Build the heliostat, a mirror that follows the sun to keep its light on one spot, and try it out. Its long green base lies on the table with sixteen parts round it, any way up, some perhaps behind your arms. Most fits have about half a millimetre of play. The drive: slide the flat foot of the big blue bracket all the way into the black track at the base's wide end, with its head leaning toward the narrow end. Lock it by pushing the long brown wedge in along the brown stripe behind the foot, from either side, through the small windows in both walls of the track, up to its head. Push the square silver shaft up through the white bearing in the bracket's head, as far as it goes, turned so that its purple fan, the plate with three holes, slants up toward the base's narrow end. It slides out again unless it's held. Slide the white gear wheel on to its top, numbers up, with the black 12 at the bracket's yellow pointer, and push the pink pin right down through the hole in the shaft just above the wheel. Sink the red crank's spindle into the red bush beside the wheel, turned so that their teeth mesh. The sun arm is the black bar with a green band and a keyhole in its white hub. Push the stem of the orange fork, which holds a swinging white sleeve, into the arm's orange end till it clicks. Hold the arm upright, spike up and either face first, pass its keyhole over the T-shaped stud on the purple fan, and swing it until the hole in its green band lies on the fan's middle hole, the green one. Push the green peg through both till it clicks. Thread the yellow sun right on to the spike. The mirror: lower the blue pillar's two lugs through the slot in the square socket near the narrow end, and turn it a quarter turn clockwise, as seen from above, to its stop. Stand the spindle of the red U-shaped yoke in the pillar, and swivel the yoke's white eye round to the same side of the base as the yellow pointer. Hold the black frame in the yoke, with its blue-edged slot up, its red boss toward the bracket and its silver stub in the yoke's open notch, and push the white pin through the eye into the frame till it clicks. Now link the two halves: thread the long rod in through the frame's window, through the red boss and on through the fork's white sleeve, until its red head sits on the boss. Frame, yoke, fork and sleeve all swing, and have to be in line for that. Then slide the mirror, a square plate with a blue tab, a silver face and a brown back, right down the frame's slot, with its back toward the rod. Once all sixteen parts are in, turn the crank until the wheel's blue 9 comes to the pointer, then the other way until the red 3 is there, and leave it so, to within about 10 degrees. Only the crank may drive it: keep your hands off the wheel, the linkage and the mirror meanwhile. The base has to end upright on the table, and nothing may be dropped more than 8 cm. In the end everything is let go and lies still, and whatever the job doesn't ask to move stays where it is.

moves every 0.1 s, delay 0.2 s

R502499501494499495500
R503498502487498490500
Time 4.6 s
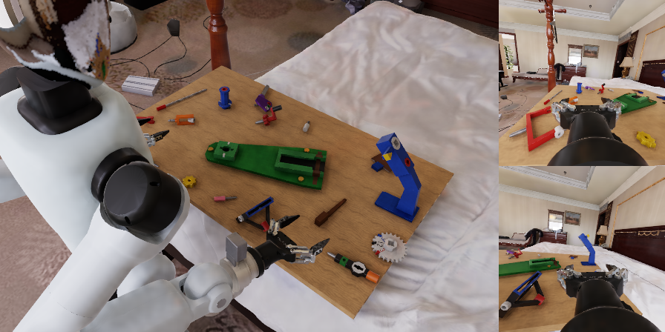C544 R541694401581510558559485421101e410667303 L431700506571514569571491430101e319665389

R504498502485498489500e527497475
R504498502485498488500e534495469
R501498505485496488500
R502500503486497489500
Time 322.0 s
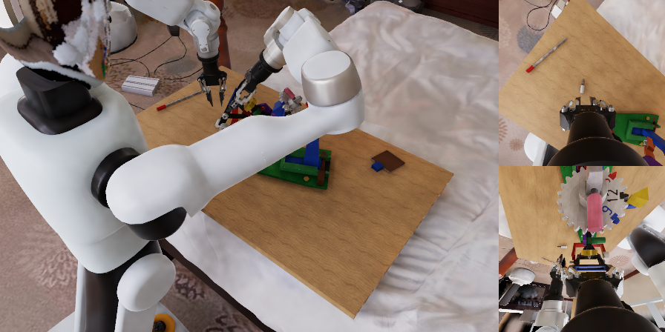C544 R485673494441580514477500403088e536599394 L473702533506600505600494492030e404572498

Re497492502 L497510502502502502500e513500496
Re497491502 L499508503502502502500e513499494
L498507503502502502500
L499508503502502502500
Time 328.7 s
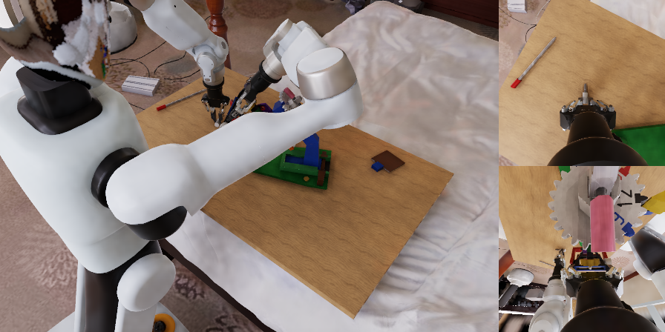C544 R485681494441580513478500402088e535598396 L472723535502599511598500480016e420578495

L493463479
L492471471501500499490
L491481468
L489487464499501499490
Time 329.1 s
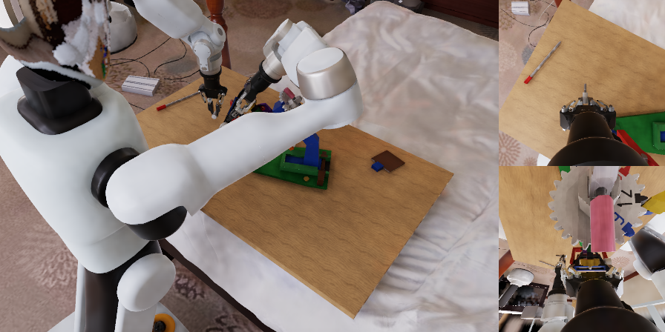C544 R485681494441580513478500402088e535598396 L470709530503599513598500481016e415569491

L491487465e481483491
L492488464500500499490e481485492
L492489464
L493489464500501499490
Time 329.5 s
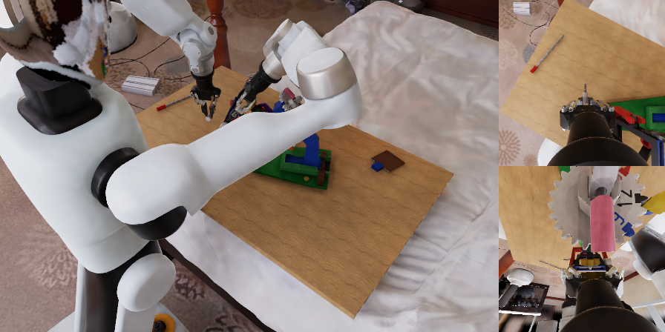C544 R485681494441580513478500402088e535598396 L466704517504599513598498481016e408561486

L494488465
L495489464501501499490
L497489465e486492494
L497488463e485494498
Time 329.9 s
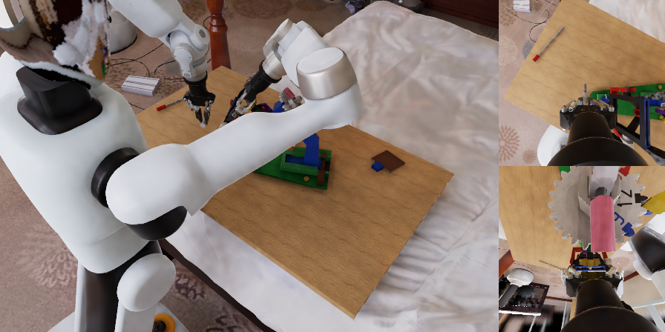C544 R485681494441580513478500402088e535598396 L464699503506599514598497481016e403555482

L499488464500500499490
L501488465
L501488464501501499490
L502488466e492499500
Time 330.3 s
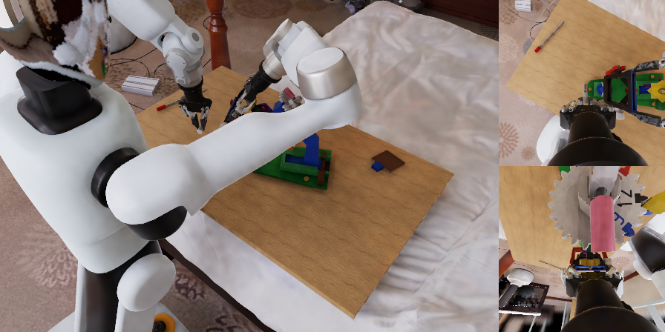C544 R485681494441580513478500402088e535598396 L463695489506599514598496481016e399552479

L503489466502501500490e495502505
L507489463502501500490
L507489464
L512489469503502501490e513502498
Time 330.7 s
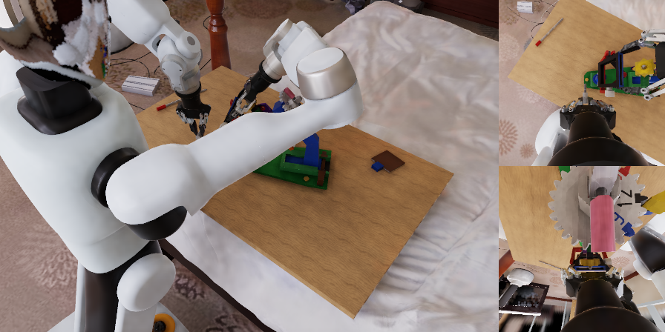C544 R485681494441580513478500402088e535598396 L465690475507598517598496481016e399551477

L515491475504502501490e517506504
L517494477502502500490
L514494482502501500490
L509496490e509508508
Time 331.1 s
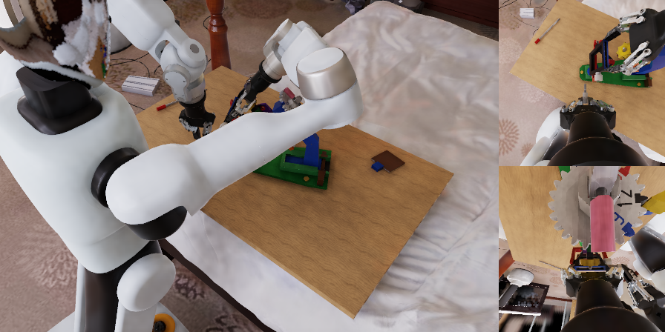C544 R485681494441580513478500402088e535598396 L470686464506598521598498478016e405552476

L510498498501501500490e507513515
L511499500500500500490
L512498502
L509498503502500500490e507510511
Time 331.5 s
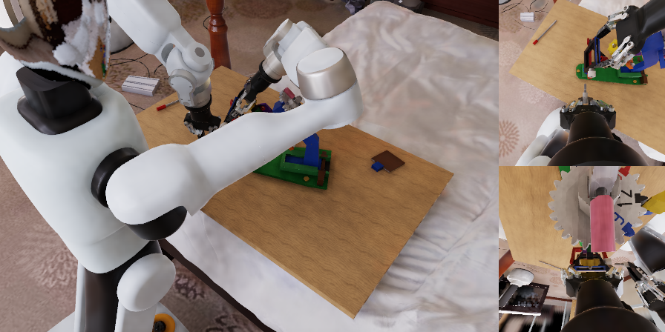C544 R485681494441580513478500402088e535598396 L473685462506597522597499477016e409554478

L508499503e506513514
L508500500
L509498502501500500490
L508498502
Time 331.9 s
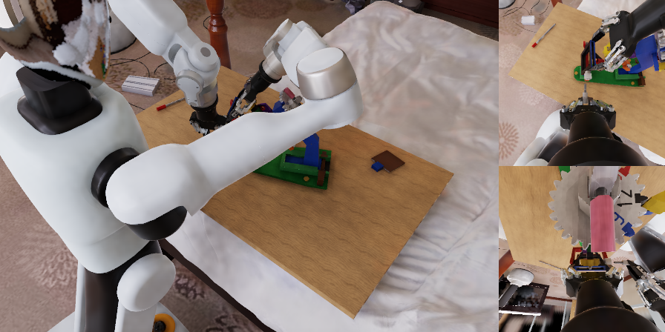C544 R485681494441580513478500402088e535598396 L476685463506597524597500477016e411557481

L505499500e503509510
Le500509511
hold
hold
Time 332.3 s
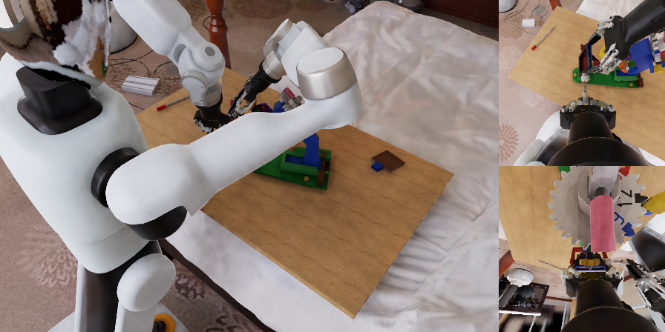C544 R485681494441580513478500402088e535598396 L478684464505597525597501477016e412558482

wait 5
L500500503501498499490
L501500506503497499490
L500500504
Le502503502
